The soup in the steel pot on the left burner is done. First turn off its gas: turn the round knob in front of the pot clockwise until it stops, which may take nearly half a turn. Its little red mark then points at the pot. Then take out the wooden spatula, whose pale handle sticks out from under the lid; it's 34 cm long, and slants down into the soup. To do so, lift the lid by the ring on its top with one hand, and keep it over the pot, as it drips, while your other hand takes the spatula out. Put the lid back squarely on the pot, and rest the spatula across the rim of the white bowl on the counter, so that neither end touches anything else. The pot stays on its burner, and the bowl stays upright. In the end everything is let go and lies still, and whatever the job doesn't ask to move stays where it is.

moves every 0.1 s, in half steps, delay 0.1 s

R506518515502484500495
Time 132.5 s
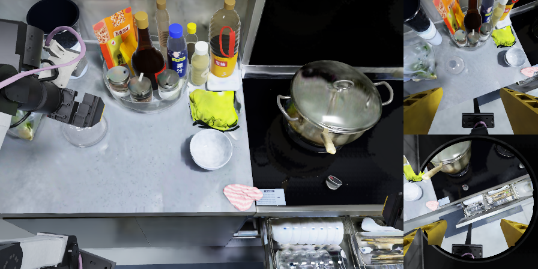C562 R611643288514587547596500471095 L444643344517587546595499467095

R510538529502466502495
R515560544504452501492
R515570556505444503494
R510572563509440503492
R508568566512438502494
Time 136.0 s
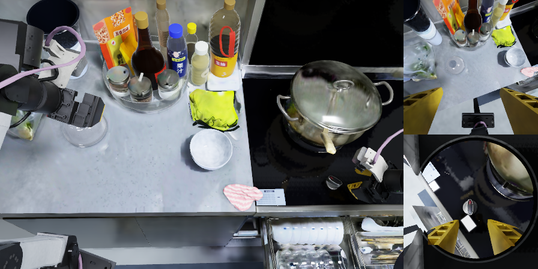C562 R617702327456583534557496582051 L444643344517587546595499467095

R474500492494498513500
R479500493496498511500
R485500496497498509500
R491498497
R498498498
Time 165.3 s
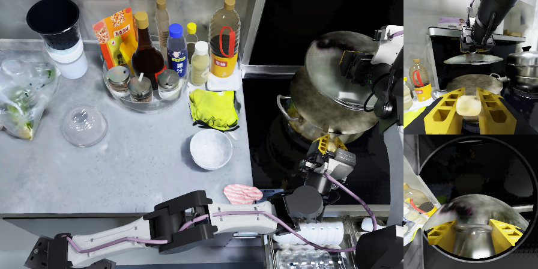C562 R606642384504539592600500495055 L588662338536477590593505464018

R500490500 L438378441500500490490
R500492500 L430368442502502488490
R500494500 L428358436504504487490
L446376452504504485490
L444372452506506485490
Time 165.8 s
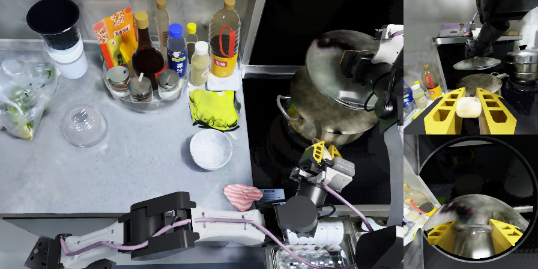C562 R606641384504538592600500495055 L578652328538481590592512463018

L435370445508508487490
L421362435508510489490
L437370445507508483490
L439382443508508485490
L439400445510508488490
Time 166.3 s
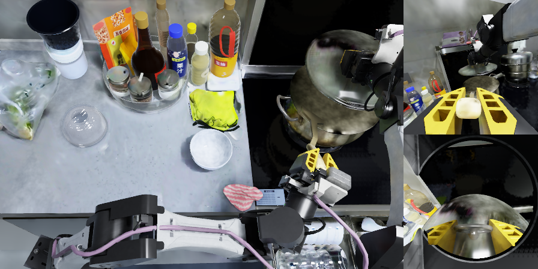C562 R606641384504538592600500495055 L569640318545482588589517458018

L437410443511508492490
L433400431510508488490
L428404426509508491490
L428412428509508491490
L441420446506506489490
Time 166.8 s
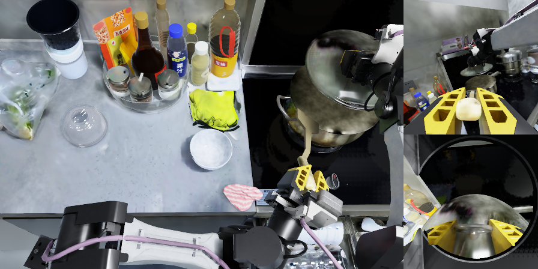C562 R606641384504538592600500495055 L561635306552482584584527453018

L451426457506504487490
L454426464504504485490
L452426467504504485490
L452420467503504481490
L457418472503504479490
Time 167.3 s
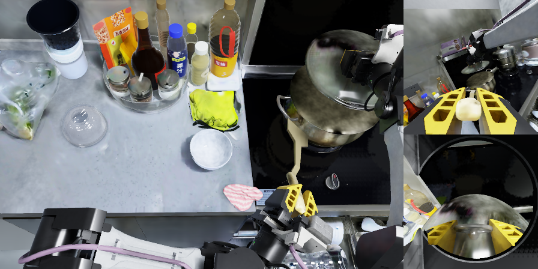C562 R606641384504538592600500495055 L555635297556484581580536452018

L460422478501504478490
L463426481501504478490
L463426483501504478490
L465426483501504478490
L465424483501504478490
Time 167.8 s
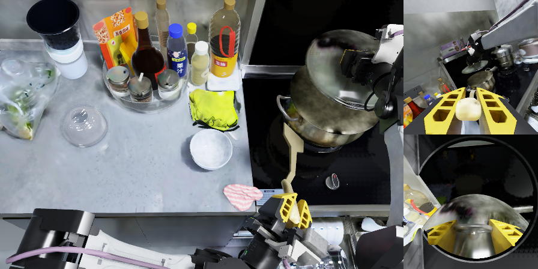C562 R606641384504538592600500495055 L552634293558485580578539451018

L470426486498502476490
L472426490498502474490
L475428496498502474490
L475428498498502474490
L475428498498502474490
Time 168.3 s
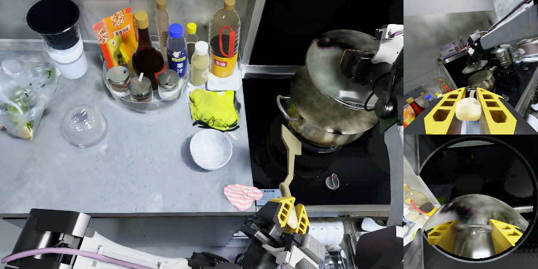C562 R606641384504538592600500495055 L551634291559485580577541451018

L475428498498502472490
L477432497498502474490
L484444498496502476490
L492462499497502482490
L498478498498502488490
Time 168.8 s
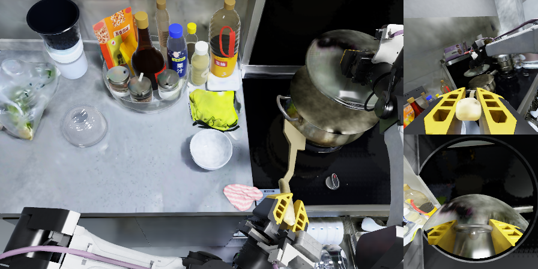C562 R606641384504538592600500495055 L548627291558481580580534451018

L502490498499502494490
L504496497
L504500497
L504502499
L504502497
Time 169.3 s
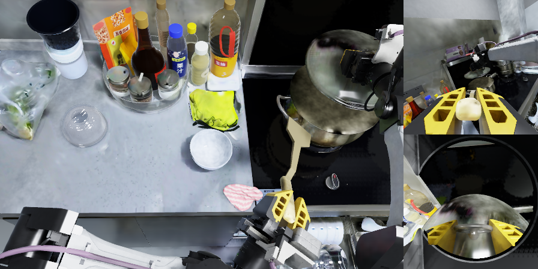C562 R606641384504538592600500495055 L548624291557479580581530450018

L504504499
L504504499
L504502497
L504504499
L504504499
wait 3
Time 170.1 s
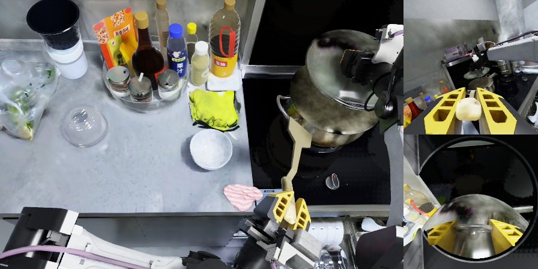C562 R606641384504538592600500495055 L548625291557479579581531450018

L502518488502498514490
L504534475504498528490
R500510498 L507550469508496539490
R500522498 L506562471509494547490
R500534498 L505568481514490552490
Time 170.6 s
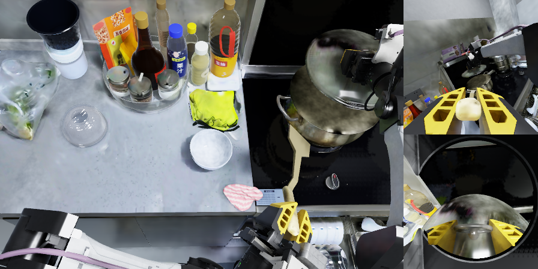C562 R607640384504536593600500495055 L550629286562484577575542448018

R499546496494500501490 L506574489517488556490
R499546496 L505576495519490560490
R499540496 L508580499521490561490
R499540494 L509580505524492563490
R497540492 L511578508525494561490
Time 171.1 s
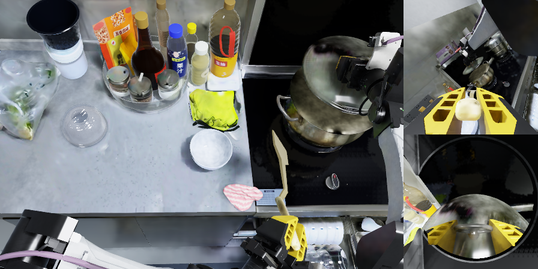C562 R607648385504539592600500495055 L551638283564495577560566454018

R497534492498500500490 L512576514526498563490
R499528492 L513576520523500561490
R499524492 L510572529523504561490
R499530492 L508568537521504561490
R497534492 L506564542521506561490
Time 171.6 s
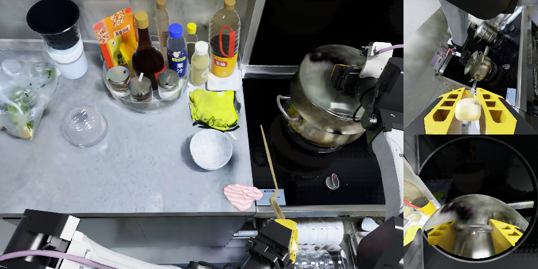C562 R607656385504539592600500495055 L553650286566509574529589464018

R497534492498500500490 L503560544519508560490
R497534492 L499556547519510558490
R499534492 L493554550517510558490
R499540492 L488550552517510558490
R499544492 L484548553517508556490
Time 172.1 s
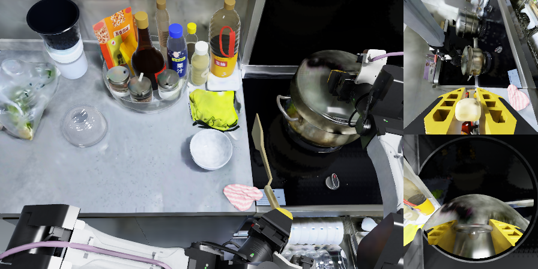C562 R607661385504539592600500495055 L554660293566525571496596471018

R499532492 L478544552517508556490
R499520492 L476544552517510556490
R497514492 L472542553515510556490
R497516492 L470542553517510556490
R497520490 L467542549517510556490
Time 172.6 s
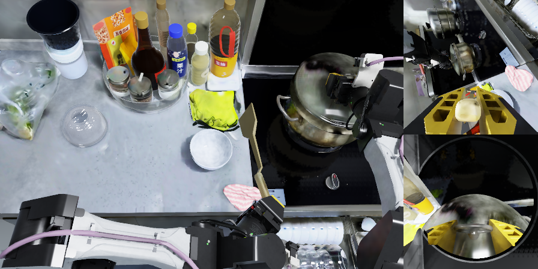C562 R607663385505538592600500495055 L550670302560542568461590479018

R499520490 L467544548517512556490
R499518490 L464550544515512556490
R499506492 L462554542513512559490
R497498496 L457560537511512561490
R499492496 L454566533512510563490
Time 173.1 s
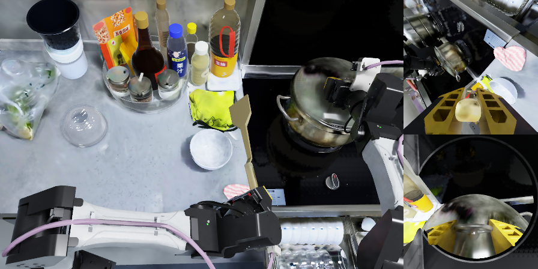C562 R607667384504540591600500495055 L544677309550556566433574488018

R500494498 L450574528510510563490
L445576525510508565490
L440572519510508565490
R500506500 L437568514512506565490
R500508500 L437562510512506563490
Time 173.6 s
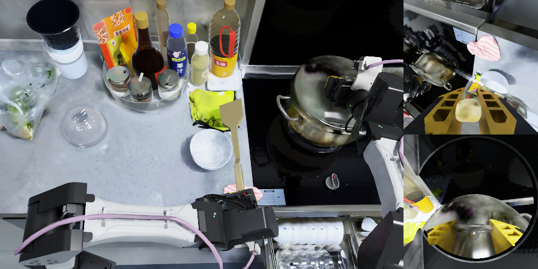C562 R606665384504539592600500495055 L536688312534569564412547496018

R500508500 L439554509513504557490
R500506500 L443544509514502551490
R500506500 L455528513516500538490
R500506500 L462522514517500534490
R500506500 L467518511517500530490
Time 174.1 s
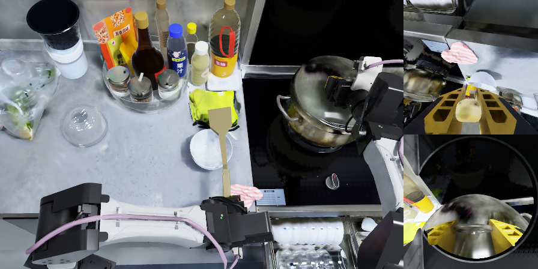C562 R606665384504540592600500495055 L528696311518575563403524499018

R500504500 L469518511517500530490
R498504500 L467520511516500528490
R500504502 L467518511516502528490
L467518511516502528490
L465520511517502530490
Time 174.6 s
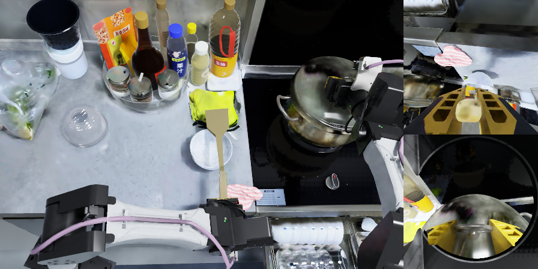C562 R606665383504540592600500495055 L526698310512576564401516500018

L470518513516500526490
L474514514515500522490
L478508515515500518490
L482506515515500516490
L482506515515500516490
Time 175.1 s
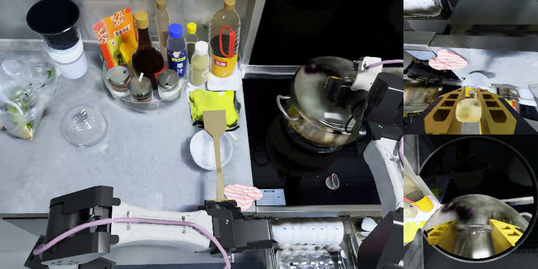C562 R606665383504540592600500495055 L524700310509576565401511501018

L482506515515500516490
L484504513512500512490
L489500510509500509490
L493496505507500505490
L494500503
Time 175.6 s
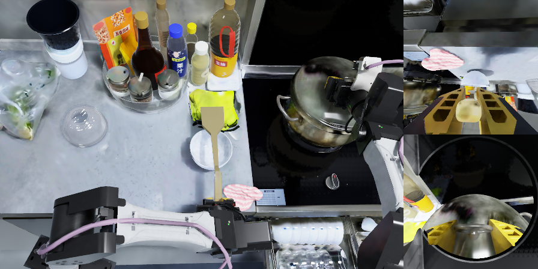C562 R606665383504540592600500495055 L522700312504573569400505501018

hold
hold
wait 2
R500510502 L496512499
R500516502 L494520499496500499490
R500520502 L492524499
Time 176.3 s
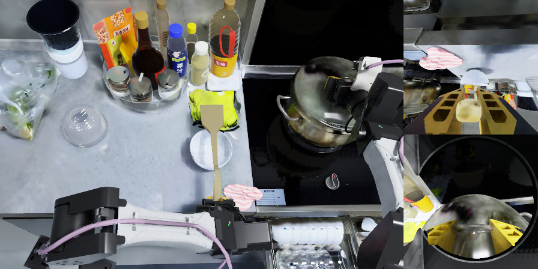C562 R606665383504540592600500495055 L522700312504571570400504501018

R500524502 L492526499
R500528502 L496522501
R500532502 L498518500
R498536502 L500518500
R500540500 L502518498
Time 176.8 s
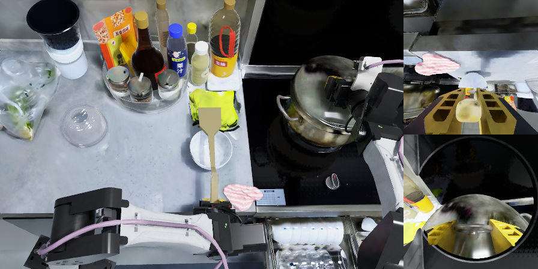C562 R606665384504539592600500495055 L520704312503571570400503502018

R500538500 L502518498
R500538502 L500516498
R500536502 L500514500
R500534502 L500510498
R500532500 L500510498
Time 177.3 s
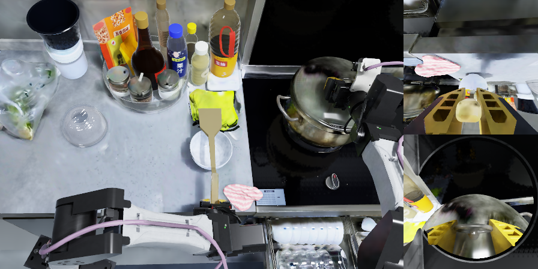C562 R606666384504539592600500495055 L521705312504571570400504502018

R500534500 L498510498
R500534500 L498508500
R500530500 L498508498
R500520500 L499506496
R500512500 L500504498
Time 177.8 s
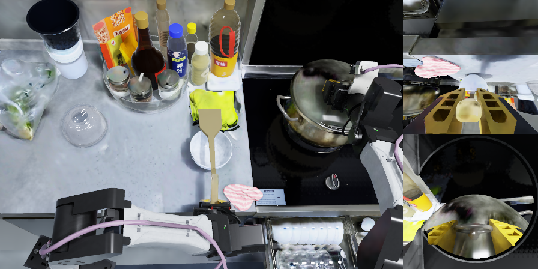C562 R607669384504539592600500495055 L520706312504572569400504502018

R500512500
R500514498
R500514498
R500514498
R500514498
R500514498
R500512498
R500512498
R502512498
R500512498
R500512498
R500512498
R500510498
R500510498
R500510498
R500510498
R500510498
R499504496
R499498492494500501490
R499500490494500501490
R498502488494500501490
R498506488494500501490
R498508488494500501490
R498508488494500501524 L500498500500500500533
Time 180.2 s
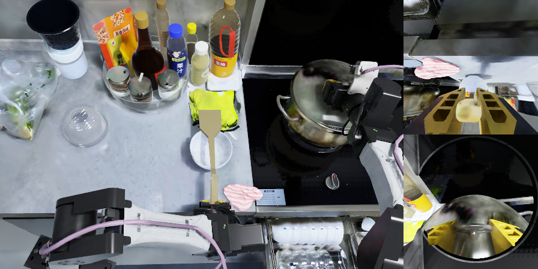C562 R607669384505538592600499495055 L520706312504572569400504502018

R498508488492500501524 L500500500500500500533
R498508488492500501516 L500498500502500500526
R498506488492500501500 L500494502
R499506490492500501500 L501494504
R497506490492500501500 L501494504
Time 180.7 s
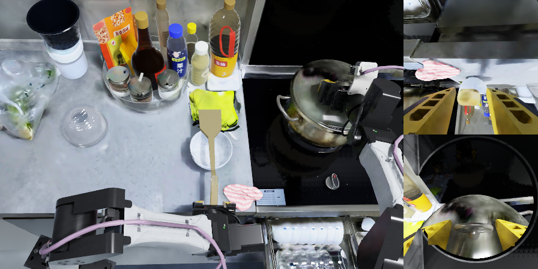C562 R607669384505538592600500495077 L520707311504574567400504502050

R497504490494500501500 L501494504
R499504490494500501500 L501494504
R499506492 L501494504
R499506494 L500494502
R500504498 L502496502
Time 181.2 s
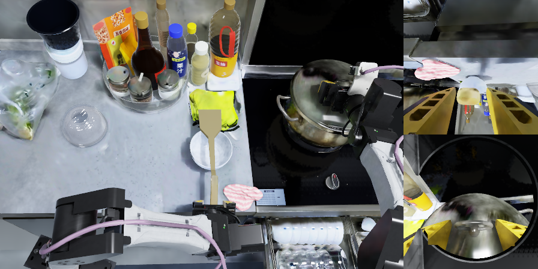C562 R606669383504540591600500495077 L520707311504573568400504502050

R500504498
R500504500
R500504500
R500504500
R500504500
R500504500
R502504500
R500504500
R500504500
R500504500
R500504500
R500504500
R500504500
R500504500
R500504500
R500504500
R500504500
hold
R500504500
R500504500
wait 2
R500468488 L498472476
R500434476 L497444454
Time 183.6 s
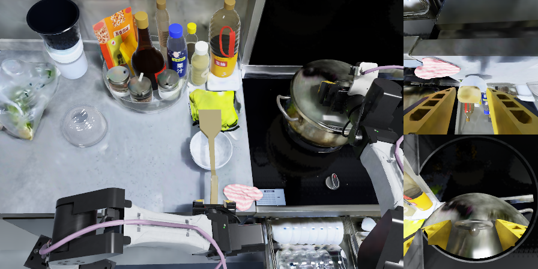C562 R606669383504540591600500495078 L520706312504572569400504502050

R501410451 L493416440
R502388433 L486402437
R506366422512500496500 L475398445501498506500
R508354420517500495500 L468404450501496510500
R505378451519498495500 L465438469502496512500
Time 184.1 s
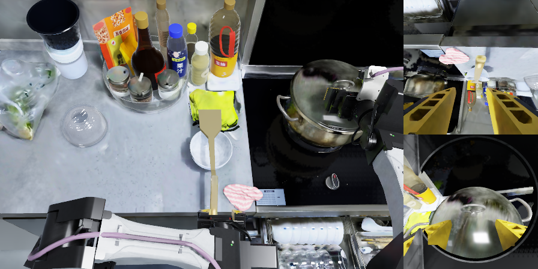C562 R606662371505548587600502494078 L524689300509573568400509504050

R501412480517496493500 L463470485502496512500
R498446500513496494500 L466494501502496512500
R499462508511496494500 L476500504501496510500
R501456510515496494500 L482498503503498506500
R502452512517496493500 L486498502
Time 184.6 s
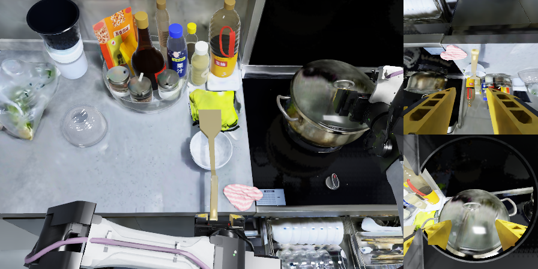C562 R606654365505548588600502493078 L521683297506573568400505503051

R502450512517496493500 L490498501
R502454512515496494500 L492500503
R503460510514498496500 L494500503
R503466506512500496500 L496500503
R503478504506500499500
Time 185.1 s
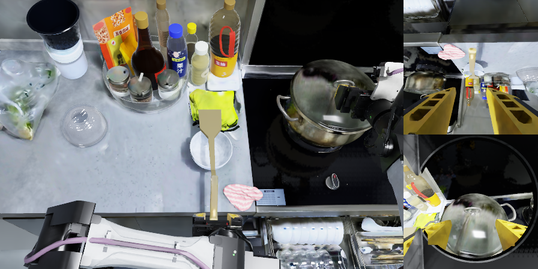C562 R606651366504543590600500495078 L520683297505572569400504502051

R502488500
R502492498
hold
R499506496
R497506496
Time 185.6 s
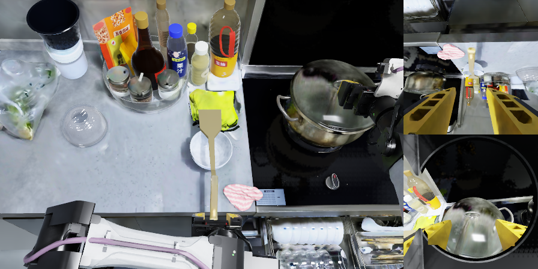C562 R607648367504540591600500495078 L520683297504572569400504502051

R497506496
R497506496
R497504496
R498504498
hold
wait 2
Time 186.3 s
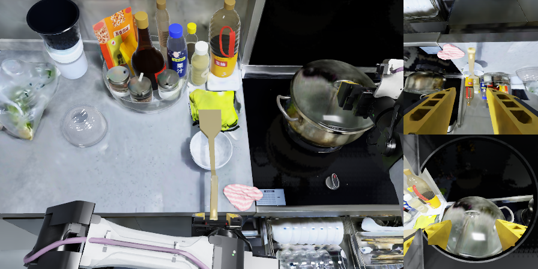C562 R607649367504541591600500495078 L520683297504572569400504502051

hold
hold
hold
hold
hold
